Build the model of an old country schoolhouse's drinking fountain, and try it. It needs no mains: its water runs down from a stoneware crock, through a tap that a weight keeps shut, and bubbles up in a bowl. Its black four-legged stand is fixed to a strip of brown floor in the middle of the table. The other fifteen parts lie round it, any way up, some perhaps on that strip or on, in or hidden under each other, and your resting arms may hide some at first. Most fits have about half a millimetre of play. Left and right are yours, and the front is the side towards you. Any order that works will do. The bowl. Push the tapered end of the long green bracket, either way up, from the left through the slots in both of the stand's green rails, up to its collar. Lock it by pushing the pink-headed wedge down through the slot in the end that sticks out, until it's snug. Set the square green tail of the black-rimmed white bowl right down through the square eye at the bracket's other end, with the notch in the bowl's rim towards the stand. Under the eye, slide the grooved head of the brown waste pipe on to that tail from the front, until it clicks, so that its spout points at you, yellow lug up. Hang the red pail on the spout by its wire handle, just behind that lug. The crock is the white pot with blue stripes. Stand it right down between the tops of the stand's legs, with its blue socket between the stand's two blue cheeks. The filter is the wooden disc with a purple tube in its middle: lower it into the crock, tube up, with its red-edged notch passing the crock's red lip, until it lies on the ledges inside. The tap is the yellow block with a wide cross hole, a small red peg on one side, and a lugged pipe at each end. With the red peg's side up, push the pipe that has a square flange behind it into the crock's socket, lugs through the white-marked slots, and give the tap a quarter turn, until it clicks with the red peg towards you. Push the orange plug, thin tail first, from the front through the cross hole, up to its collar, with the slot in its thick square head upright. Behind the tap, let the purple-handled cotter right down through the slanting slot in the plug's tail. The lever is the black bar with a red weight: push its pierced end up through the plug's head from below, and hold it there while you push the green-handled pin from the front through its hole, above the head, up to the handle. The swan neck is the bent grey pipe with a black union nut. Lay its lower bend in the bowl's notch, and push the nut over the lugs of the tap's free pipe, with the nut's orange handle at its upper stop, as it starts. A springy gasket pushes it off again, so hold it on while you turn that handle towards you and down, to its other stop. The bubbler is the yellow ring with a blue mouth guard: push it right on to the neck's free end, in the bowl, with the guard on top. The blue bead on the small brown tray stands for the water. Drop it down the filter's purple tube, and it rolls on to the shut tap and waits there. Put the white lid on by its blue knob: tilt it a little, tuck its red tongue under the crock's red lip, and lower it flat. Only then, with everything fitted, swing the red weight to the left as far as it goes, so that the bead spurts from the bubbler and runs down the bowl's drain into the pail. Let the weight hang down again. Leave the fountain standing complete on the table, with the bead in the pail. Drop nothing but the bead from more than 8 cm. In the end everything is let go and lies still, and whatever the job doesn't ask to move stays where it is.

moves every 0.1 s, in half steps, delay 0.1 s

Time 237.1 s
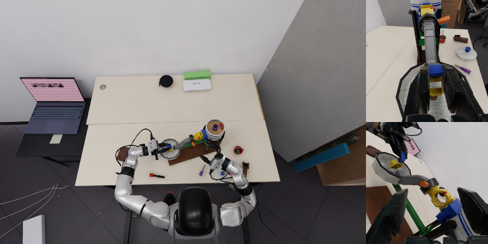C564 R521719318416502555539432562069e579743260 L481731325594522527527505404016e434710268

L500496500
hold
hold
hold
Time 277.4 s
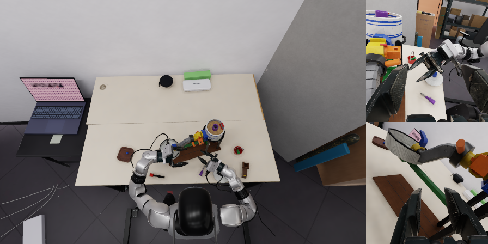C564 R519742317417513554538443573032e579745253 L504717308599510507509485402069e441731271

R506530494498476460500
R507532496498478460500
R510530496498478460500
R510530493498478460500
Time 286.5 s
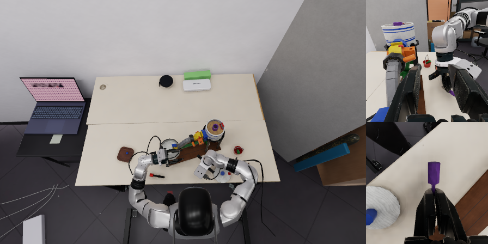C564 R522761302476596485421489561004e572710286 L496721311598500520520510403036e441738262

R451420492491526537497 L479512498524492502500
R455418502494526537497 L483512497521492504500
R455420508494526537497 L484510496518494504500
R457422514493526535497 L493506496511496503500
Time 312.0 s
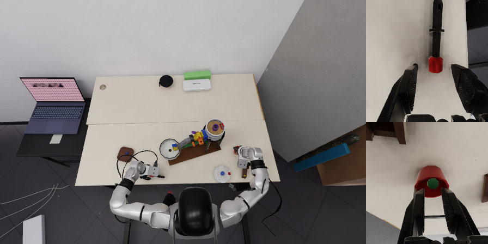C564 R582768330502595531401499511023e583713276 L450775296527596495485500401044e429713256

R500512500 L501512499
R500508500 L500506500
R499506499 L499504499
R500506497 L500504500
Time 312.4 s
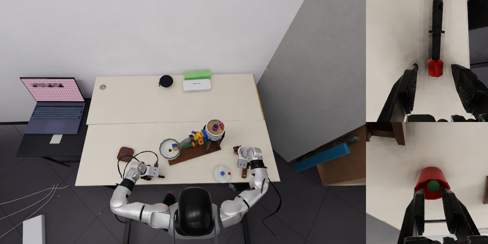C564 R582769330503595531401499511023e582713276 L451777296527596495485499401044e429714256

R499504499
R499504499
R499504499
hold
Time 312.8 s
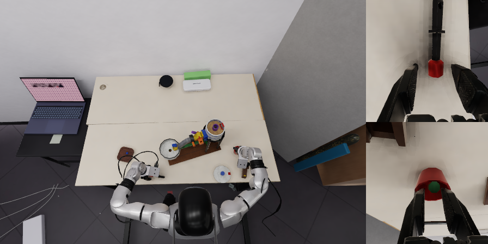C564 R582770330503595530401499511023e582713276 L451777296526596495484499401044e429714256

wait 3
R499504501 L500502497499500499493
R499508501 L500502497499500499493
R500510503 L500502497500500500488
R503510503 L501502499500500500491
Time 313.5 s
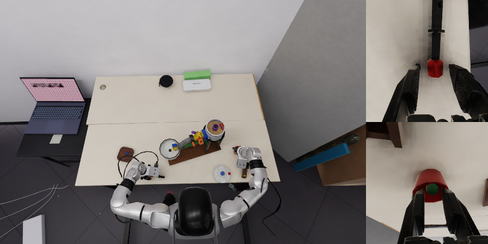C564 R581771330502595530401499510023e582714277 L451777295526596495485499401033e429714256

R503506503 L500502500500500500489
R503502500 L500500500500500500493
hold
hold
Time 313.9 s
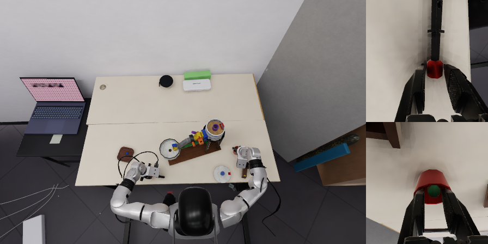C564 R581771331502595530401499510023e582714277 L451778295526596495485499401024e429715256

hold
hold
R503500500500500500483 L499500501500500500484
R501502499500500500483 L499500501500500500484
R501500499500500500492 L500500500500500500490
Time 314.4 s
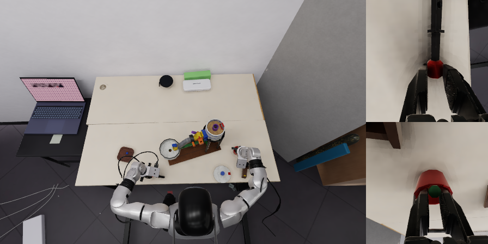C564 R581772330502595530401499510013e582714277 L451778295527596495485499401019e429714256

R501500499500500500493 L500500500500500500490
R500500500500500500493 L500500500500500500490
R500500500500500500493 L500500500
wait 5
R500484494 L500480500
R499468487 L500460500
R492448480 L504452501
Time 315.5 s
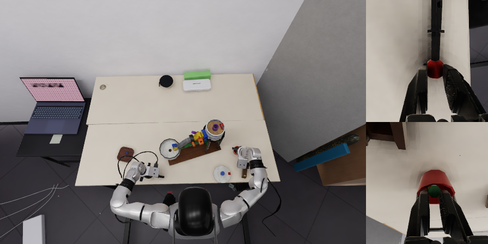C564 R583770329504595530401501512013e583713276 L449775295524597495485499401019e429713256

R482436481 L513456502503500494490
R461436477504496507490 L525476500507496485490
R442446473506496511490 L537488500510494476490
R425458475507496521490 L552494502516490468490
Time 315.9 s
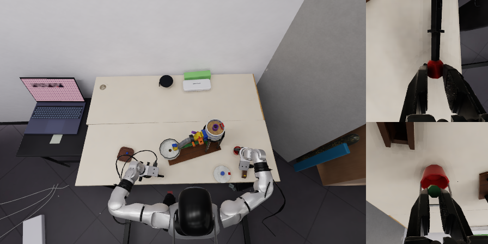C564 R580760324503595531401500511013e586709271 L452771295530595497488501401019e429710254

R418466479505496528490 L561492505519488462490
R417470486507498535490 L566490508520484461490
R418470491508498540490 L569486513522484459490
R421470493511500543490 L566482516522482459490
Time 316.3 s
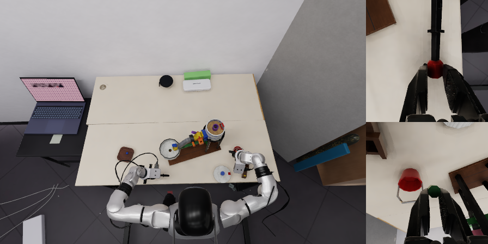C564 R568756320487594533402483510013e588707267 L461771295548587511499513401019e428709251

R419468498511500545490 L563482516520482461490
R424464499511502548490 L559480518520480461490
R428462501512504550490 L558478519520478461490
R435458499511506548490 L555478519517476461490
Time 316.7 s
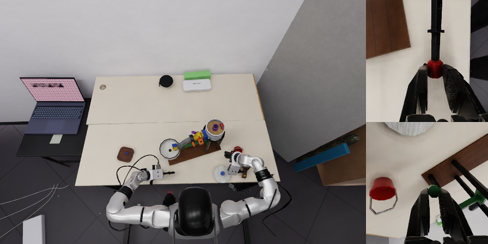C564 R556752319465586537410458510013e590706263 L470770297563573527515523404019e428709249

R435454499512504547490 L552476519517476461490
R441450499512504547490 L549478519516474462490
R445452498511506545490 L548480517516474462490
R448450498509506544490 L549482516513474462490
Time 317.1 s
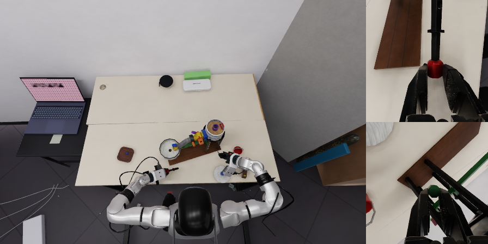C564 R546746318444570544425434510013e591705259 L479767301571554546537527411019e428715247

R449450497509506544490 L549484516513474462490
R452448494511506545490 L551484518513474462490
R455446491509508547490 L551484515512474463490
R455442488511508548490 L555482516512476463490
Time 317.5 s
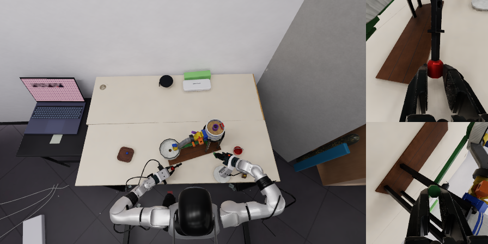C564 R540740316432555548442419510013e591702255 L486765305571537560556523420019e429723247

R458442485511508548490 L561480516512478463490
R462444484509510547490 L568478518515478463490
R465446481508510548490 L570476521516480465490
R471452478508510545490 L575472525516482465490
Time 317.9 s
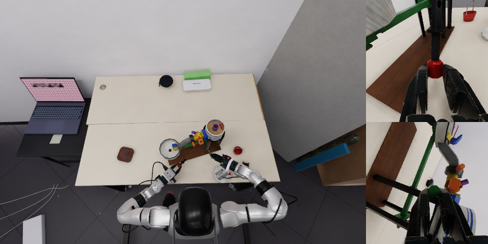C564 R533731313423533555465406507013e591699252 L497762309567515573571515431019e435735247

R476454479508512543490 L573472526516482468490
R485468484505508528490 L552480516510488479490
R490476490503508523490 L549476516513488479490
R493482490503506520490 L553470523516486473490
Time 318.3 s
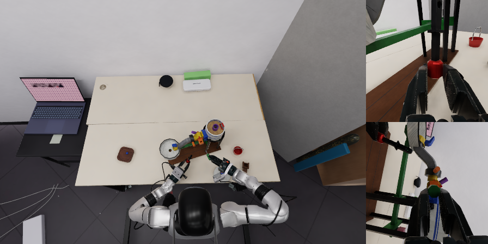C564 R530724310421515559484401504013e590696249 L506758314560501580580509440019e445747249

R497488494500506514490 L563460530519482465490
R500496497499504507490 L553464535517480466490
L535476519512486477490
L532482519509490483490
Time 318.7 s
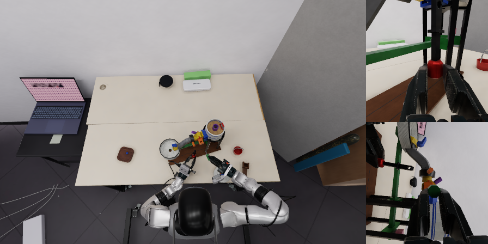C564 R529723309421511561489401503013e590695249 L515754321548484586587498451019e456753252

L529484519509494486490
L538480522507496485490
L528484517507494487490
L523484506504498490490
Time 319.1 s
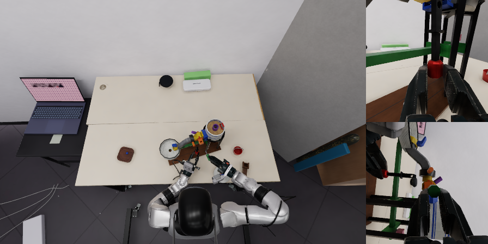C564 R529723309422511561490401504013e590695249 L519753326541479589590494456019e464755255

L523486503504500493490
L523484503506502494490
L524482505506502494490
L525482503506504494490
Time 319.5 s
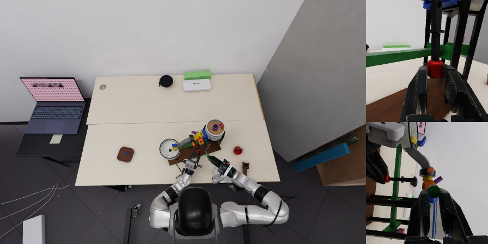C564 R529723309422511561490401504013e590695249 L520753328540478589591493458019e467755257

L525482503504504493490
L525482503504504493490
L523482497504504493490
L520482495504504493490
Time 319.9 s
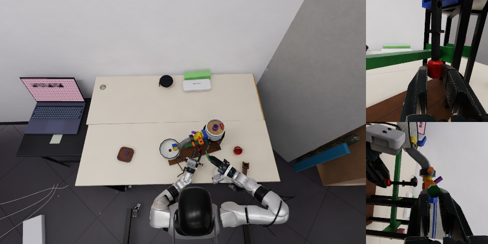C564 R529723309422511561490401504013e590695249 L522753330539478589591493459019e469755258

L517482492504504493490
L516482490506504494490
L516482490506504494490
L516482490506506494490
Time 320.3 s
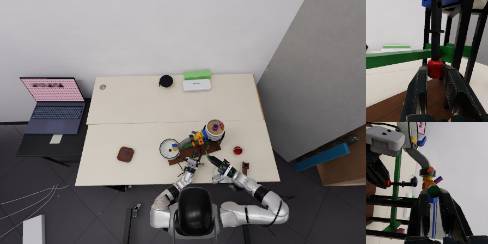C564 R529723309422511561490401504013e590695249 L522753330539477589591492459019e470755259

L514486492504506496490
L510490493
L506494497
L503496497
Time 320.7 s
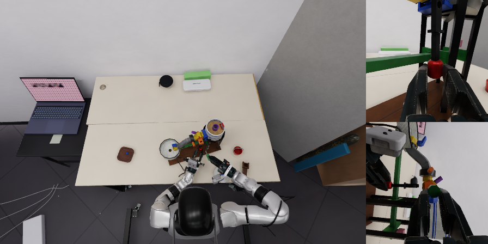C564 R529723309422511561490401504013e590695249 L524751329540475588590491457019e471755259

hold
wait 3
Re503508497
Re504512496
R500504500e506516494
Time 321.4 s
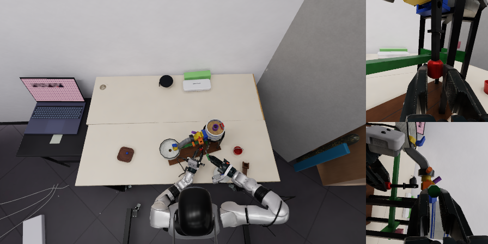C564 R529721310422509561490400502013e590695249 L524751329540475588590491456019e471755259

R503516497e506520494
R501516496e507530490
R501516496494500500490e509532489
R503520497492500500490e507530490
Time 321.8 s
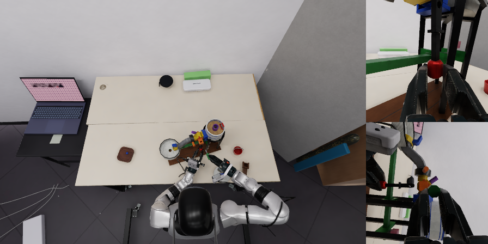C564 R529720310421507561490401499013e590697248 L524751329540475588590491456019e471755259

R504528496489502500490e506526492
R507532496486502500490e504522493
R506530497487502498490e503518494
R501522496490500498490
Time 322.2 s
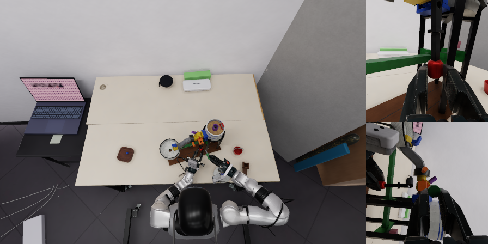C564 R530722310422510562490401503013e591699247 L524751329540475588590491456019e471755259

R494506497
R493492499
R490484501507496501490
R493480501508498503490
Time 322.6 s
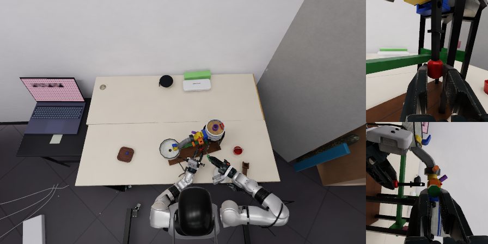C564 R530725309423513562489401508013e591700247 L524751329540475588590491456019e471755259

R491480503507498501490
R493478501510498502490
R493480501508496500490
R493484501507498501490
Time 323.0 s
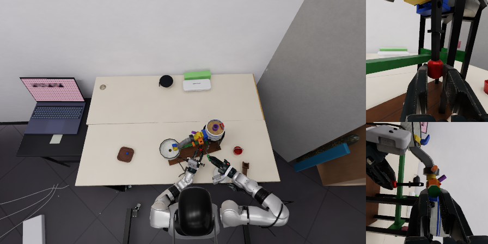C564 R530724309423512562490401506013e591700247 L524751329540475588590491456019e471755259

R496490501
R499494501
R497494500
R497494500
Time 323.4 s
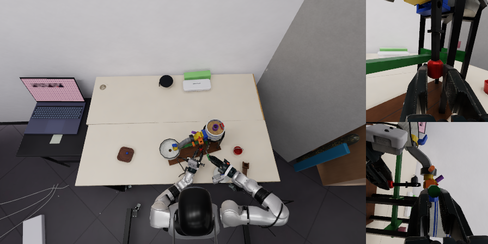C564 R530723310422511562490401504013e591700247 L524751329540475588590491456019e471755259

hold
hold
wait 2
L501496501500502500508
L503494503500506497500
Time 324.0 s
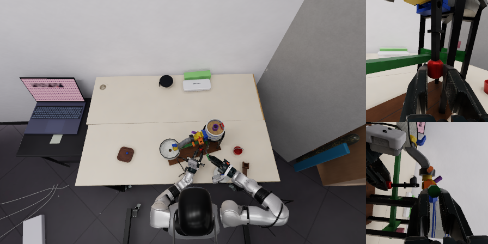C564 R529723310422510562490401504013e591700247 L524750329541474587589492456019e470755259

L503490503500506497500
L501486504
L499486504
L499492504
